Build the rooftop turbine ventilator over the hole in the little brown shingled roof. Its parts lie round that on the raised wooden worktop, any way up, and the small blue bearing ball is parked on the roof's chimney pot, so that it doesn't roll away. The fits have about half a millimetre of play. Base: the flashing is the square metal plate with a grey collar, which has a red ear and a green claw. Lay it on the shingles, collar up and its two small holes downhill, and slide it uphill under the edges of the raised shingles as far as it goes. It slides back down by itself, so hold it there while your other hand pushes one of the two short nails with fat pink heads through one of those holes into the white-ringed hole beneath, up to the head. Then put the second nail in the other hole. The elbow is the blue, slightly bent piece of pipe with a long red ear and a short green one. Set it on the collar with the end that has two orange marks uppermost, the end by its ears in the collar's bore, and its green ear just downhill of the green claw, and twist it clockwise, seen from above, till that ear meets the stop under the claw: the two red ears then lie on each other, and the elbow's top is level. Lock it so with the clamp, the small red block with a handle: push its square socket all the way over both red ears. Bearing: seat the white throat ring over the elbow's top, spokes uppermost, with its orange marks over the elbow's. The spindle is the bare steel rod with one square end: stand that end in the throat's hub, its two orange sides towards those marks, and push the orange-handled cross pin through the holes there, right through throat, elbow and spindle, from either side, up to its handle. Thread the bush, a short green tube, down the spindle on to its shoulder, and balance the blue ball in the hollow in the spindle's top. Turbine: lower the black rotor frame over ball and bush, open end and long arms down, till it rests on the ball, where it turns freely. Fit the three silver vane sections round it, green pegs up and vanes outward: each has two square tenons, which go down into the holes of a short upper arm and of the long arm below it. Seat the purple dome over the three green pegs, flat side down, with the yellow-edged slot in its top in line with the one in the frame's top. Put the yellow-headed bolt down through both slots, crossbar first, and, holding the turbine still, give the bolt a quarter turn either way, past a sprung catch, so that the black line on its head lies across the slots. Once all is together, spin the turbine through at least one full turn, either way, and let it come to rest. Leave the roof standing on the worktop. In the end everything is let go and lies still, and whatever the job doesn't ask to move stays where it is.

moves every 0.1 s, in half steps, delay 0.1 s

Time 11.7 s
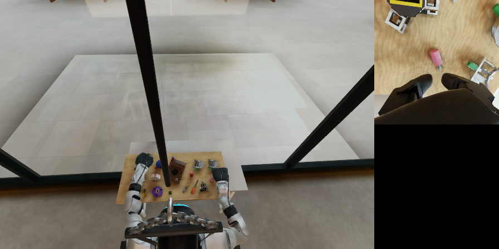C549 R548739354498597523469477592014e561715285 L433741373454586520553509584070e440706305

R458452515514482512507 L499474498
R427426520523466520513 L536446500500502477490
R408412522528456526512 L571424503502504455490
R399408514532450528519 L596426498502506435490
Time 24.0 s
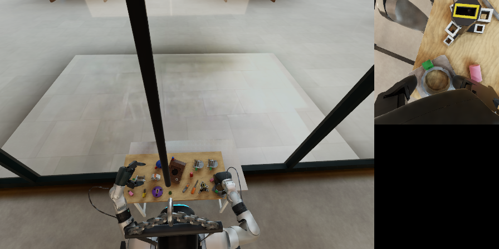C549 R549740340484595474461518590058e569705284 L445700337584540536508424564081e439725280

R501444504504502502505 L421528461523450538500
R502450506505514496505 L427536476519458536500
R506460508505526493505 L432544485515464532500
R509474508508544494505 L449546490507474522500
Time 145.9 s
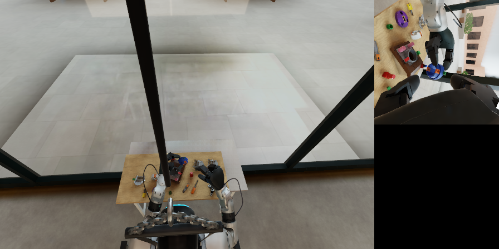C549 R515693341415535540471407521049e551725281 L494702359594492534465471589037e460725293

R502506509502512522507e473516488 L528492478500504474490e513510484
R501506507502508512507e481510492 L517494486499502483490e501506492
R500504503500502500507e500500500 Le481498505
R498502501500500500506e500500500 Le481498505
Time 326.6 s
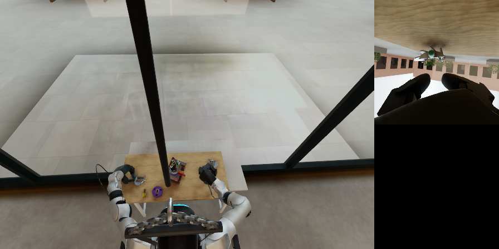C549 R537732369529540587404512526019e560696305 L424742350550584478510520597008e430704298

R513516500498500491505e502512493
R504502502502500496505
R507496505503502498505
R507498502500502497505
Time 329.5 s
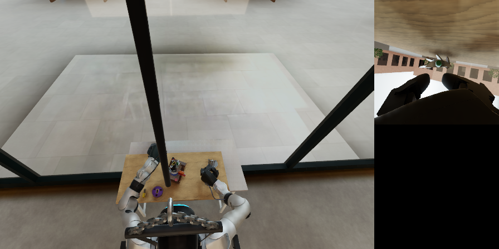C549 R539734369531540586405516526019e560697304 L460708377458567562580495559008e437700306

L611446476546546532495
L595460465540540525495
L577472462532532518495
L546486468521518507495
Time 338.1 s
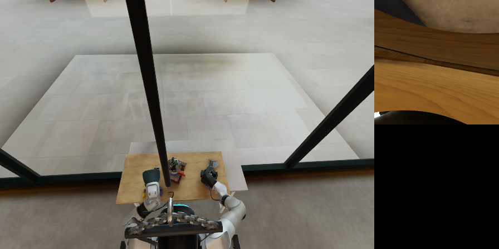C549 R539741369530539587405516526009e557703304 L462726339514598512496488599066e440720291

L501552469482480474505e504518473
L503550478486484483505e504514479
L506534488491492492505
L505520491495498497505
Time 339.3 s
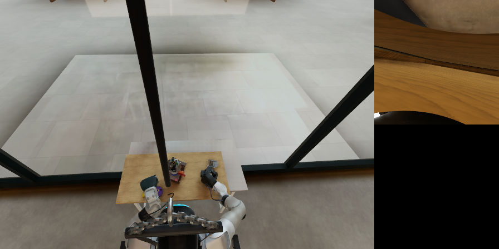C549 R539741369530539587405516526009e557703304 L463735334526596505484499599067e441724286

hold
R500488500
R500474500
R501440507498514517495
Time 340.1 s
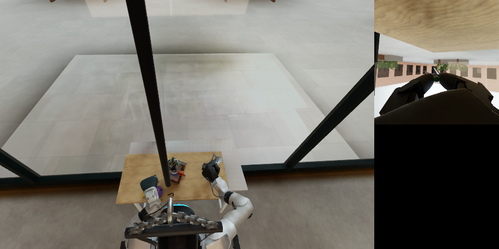C549 R542725371538547579410500544009e562693303 L463735334526596505484499599067e441724286

R455384466476526560495
R436388441470514552495
R418396425465502546495
R404414405458488531495
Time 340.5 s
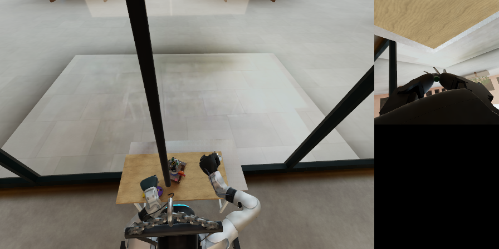C549 R536705364532569564422481560009e566681301 L463735334526596505484499599067e441724286

R402426396455480518495
R391448405452466510495e489472509
R385464420448458508495e474482528
R384476454450456517495
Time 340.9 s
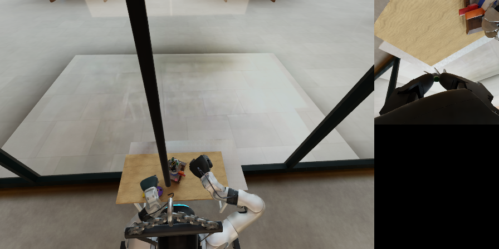C549 R516693346515590542416490553008e564672301 L463735334526596505484499599067e441724286

R390476480453460524495
R405482499458468531495
R416480503465472533495
R431476503475480530495
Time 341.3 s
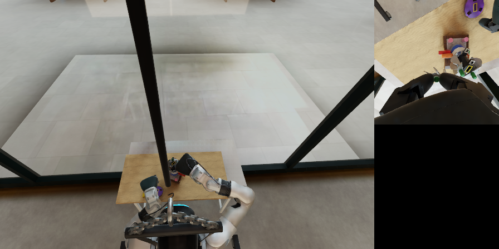C549 R498692343495599516407490536008e557672309 L463735334526596505484499599067e441724286

R442474500481484525495
R467476500490492516495
R482480499497494510495
R493484501502498506495
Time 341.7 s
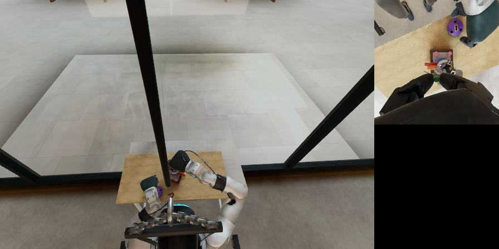C549 R492690344486599506406485532008e553673312 L463735334526596505484499599067e441724286

R493486501504498505495
R493486501504498505495
R493486501504498505495
R494488499504498505495
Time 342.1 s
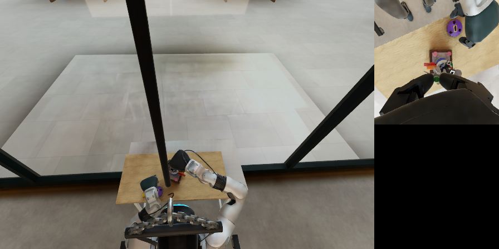C549 R492690344485599506406484532008e553673312 L463735334526596505484499599067e441724286

R497492500
R497496500
hold
hold
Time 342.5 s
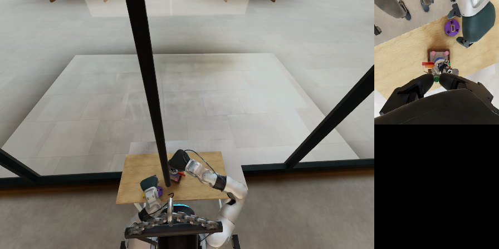C549 R491689344484598507407482531008e552673312 L463735334526596505484499599067e441724286

hold
R478486507497504502495
R457472516497510505495
R443486525480520513495
R447508529464530519495
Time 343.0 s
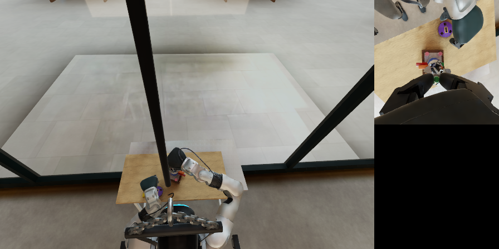C549 R484685345480598506408479533008e546672315 L463735334526596505484499599067e441724286

R460532527449534520495
R475542523447532517495
R489556522446530515495
R498566520446528512495
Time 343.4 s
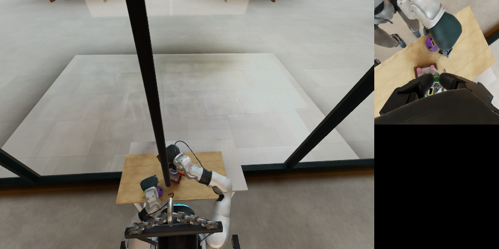C549 R477691348468593481418483555008e538675318 L463735334526596505484499599067e441724286

R505562519459522507495
R515552522471518502495
R514534517484510500495
R513524513492504499495
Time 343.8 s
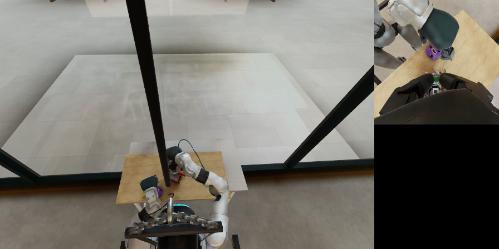C549 R478700352461586467427493568008e536680319 L463735334526596505484499599067e441724286

R507514505
R503510500
R502506499
R500506497
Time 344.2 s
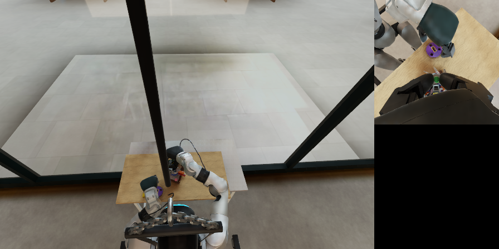C549 R479701353461585466427494568008e536681319 L463735334526596505484499599067e441724286

R500506497
R500506497
R500504497
hold
hold
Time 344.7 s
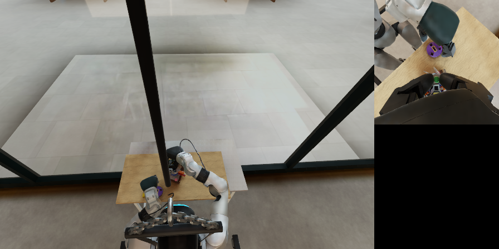C549 R479702353461586466427494568008e536681319 L463735334526596505484499599067e441724286

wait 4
R504502505
R507502509
R511502514
R512500516501498502495
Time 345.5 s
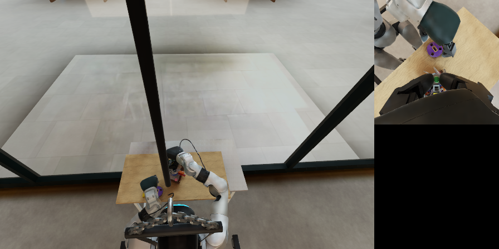C549 R479702353462586465426494567008e536681319 L463735334526596505484499599067e441724286

R512500516
R512500516
R509498511
R508498507
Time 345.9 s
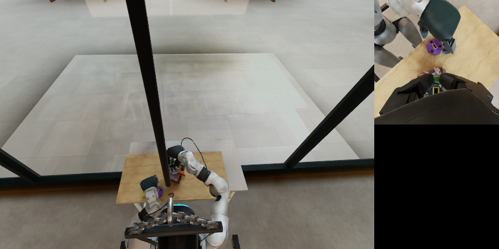C549 R481703355462586465425494566008e537681319 L463735334526596505484499599067e441724286

R505498503
R505498503
R502498503
R502498503
R501500502
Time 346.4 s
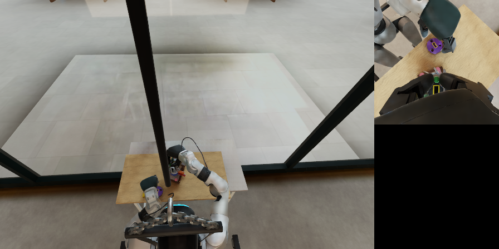C549 R481703355462585465426494566008e537682319 L463735334526596505484499599067e441724286

R501502502
R501504502
R501506502
R500508500
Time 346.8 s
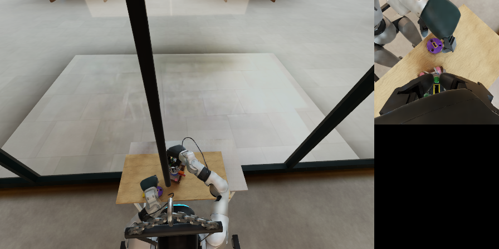C549 R482703356461585465426494567008e537682319 L463735334526596505484499599067e441724286

R500508500
R498506501
R498506501
R498508501
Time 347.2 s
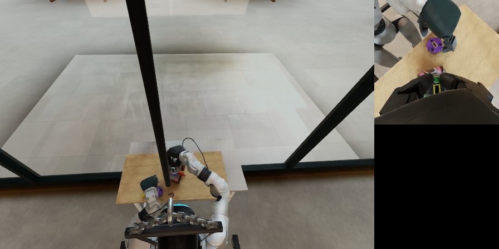C549 R482704356461585465426494567008e537682319 L463735334526596505484499599067e441724286

R498508501
R497506500
R499506498
R499506498
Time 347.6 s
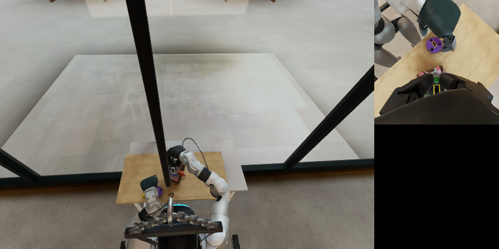C549 R482704356461585465426493567008e537683319 L463735334526596505484499599067e441724286

R499506498
R500506500
R500506500
R500504500
R500500500
hold
R500498500
R500496500
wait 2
R500496500
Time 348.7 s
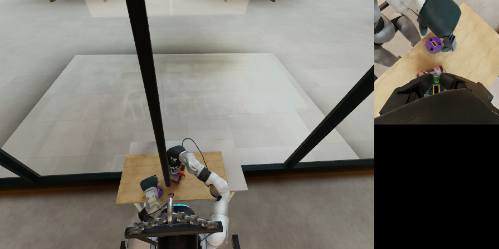C549 R481705356461585465426493567008e537683319 L463735334526596505484499599067e441724286

hold
hold
hold
hold
hold
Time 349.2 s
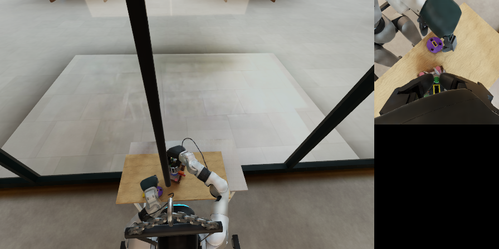C549 R482704356462585465426494567008e537683319 L463735334526596505484499599067e441724286

hold
R500498500501500502521 L500502500500510510500
R499498498501500502521 L499504498502520519500
R500498500501500502514 L503506498501530527500
R500498500501500502511 L503508498502530529500
R500498500501500502508 L503508498502530529500
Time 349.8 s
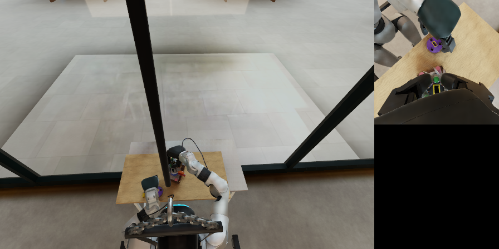C549 R482704356461586465426494567017e537683319 L462736334513599504497497600067e439723286

R500498500501500502507 L502506499504530528500
R502490503501500502506 L503506498502530529500
R506482508498500501505 L504506499502530529500
R512472511498500501505 L504506499502530529500
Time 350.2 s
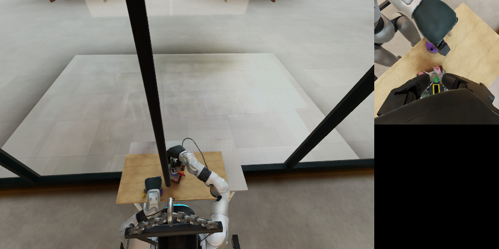C549 R482703356461586466426493566019e537682319 L462737333496600505515496599067e436721285

R515466516500500500505 L503506500502532529500
R518462519494504512520 L503504500502532529500
R521460524490512523520 L503504500505530529500
R531472529479520537533 L503512500504520518500
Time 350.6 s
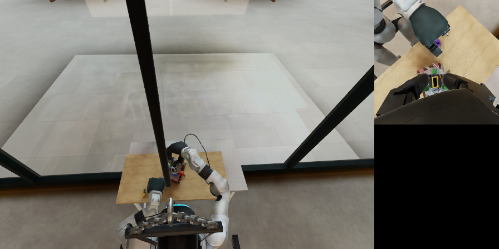C549 R484698359457584466427491568025e538680319 L462738333482598507531498595067e434720285

R539482530472524545528 L501520502502510509500
R549502530467528549538 L498522501
R556512529467528549531 L497526500
R558526525465528546539 L498516501
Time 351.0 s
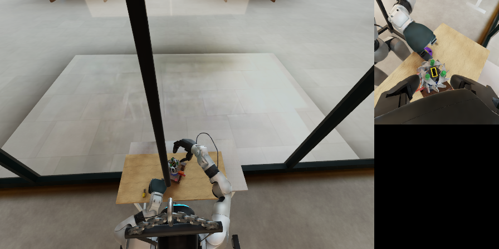C549 R493697365430560462445487582057e542684318 L462742333477597510538499593067e433720284

R560534521465528546531 L498508501
R555538515467526539526
R549540510470522534518
R530536502479516525513 L498500501502500499460
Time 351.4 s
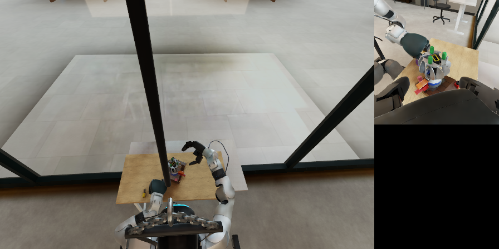C549 R503704368412534466462494592082e546691315 L462743333477597510538499593067e433720284

R520536499482512519509 L498500501502500499460
R508520497490506510507 L498500501500498500460
R500506497497502505506 L497502500500498500460
R496502498500500503505 L497500500500498500460
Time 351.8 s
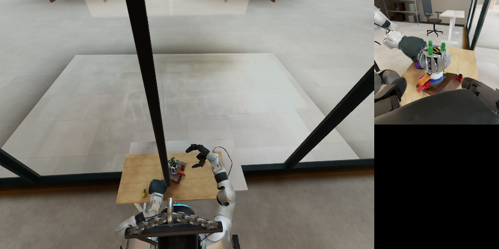C549 R505709368408525469468498595086e548695314 L463743333477597511538499593055e433720284

R498502497498498501505 L497500500500500500460
hold
R498502497
R498500497
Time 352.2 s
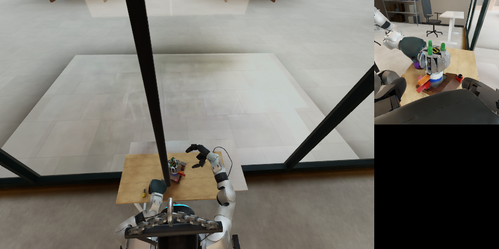C549 R505709368408524469468498595087e548695314 L462743333477597511537498593055e433720284

R496502498
R496500498
hold
hold
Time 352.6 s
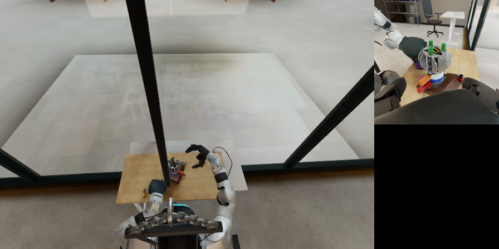C549 R505709368408524469467499595087e548695314 L462743333477597511538498593055e433720284

hold
L500488500
L500474500
L484434525501502507490
L468400553503506513490
L464378567504510515490
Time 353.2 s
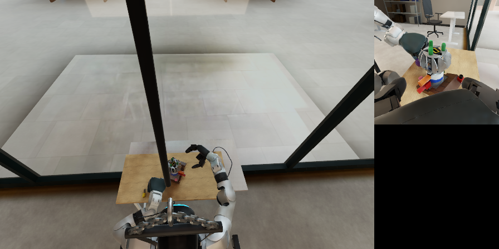C549 R505709368408524469467499594087e547695314 L460736336474596510538500592055e431716287

L470374565503512513490
L490368561503518508490
L506368559504522502490
L542378556502532493490
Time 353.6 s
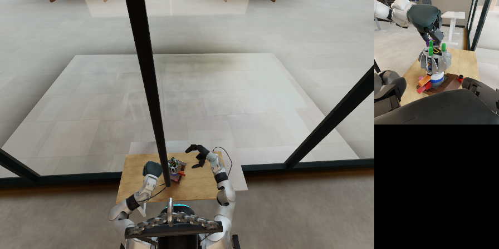C549 R505709368408524468467499594087e547695314 L456710349468593517549501587055e429701299

L569390555500538487490
L604422545494546487490
L620450535490546487490
L609486521489540493490
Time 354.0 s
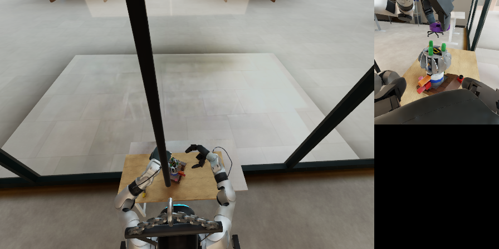C549 R505709368408524468467499594087e547695314 L473695357480595523570498571055e437692308

L590512513489532499490
L549516507494518499490
L525512506497508500490
L507500505
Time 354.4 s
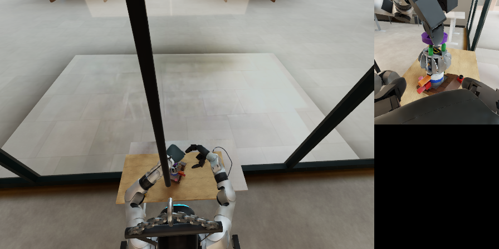C549 R505709368408524468467499594087e547695314 L484698358483597520579501561055e444691313

L505494503
L502492503
L502490503
L502490503
L505488503
L502490503
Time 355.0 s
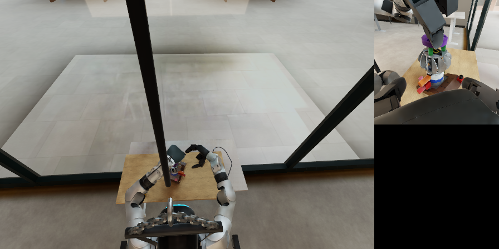C549 R505709368408524468467499594087e547695314 L485699358483597519580502561055e445691313

L502492503
L501494502
L500496500
hold
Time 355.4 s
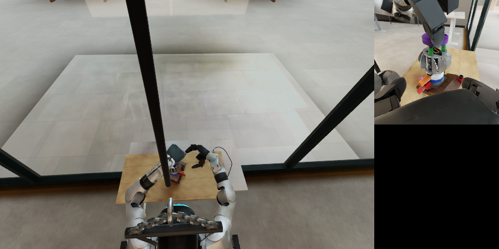C549 R505709368408524468467499594087e547695314 L485698358484597520580501561055e445691313

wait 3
L500506500
L500512500
L500512500
L500508500
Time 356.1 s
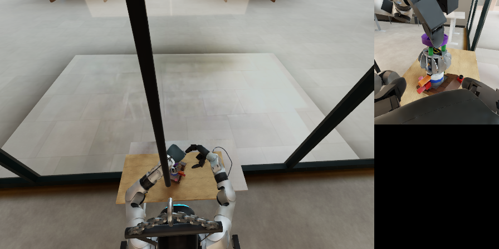C549 R505709368408524468467499594087e547695314 L485699358484597520579500561055e445691313

L500506500
L500508500
L500510500
L500512500
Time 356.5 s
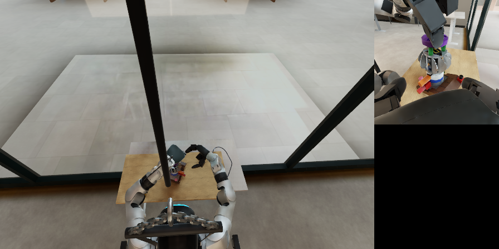C549 R505709368408524468467499594087e547695314 L485700358484597520580500561055e445692313

L500510500
L500510500
L500510500
L500510500
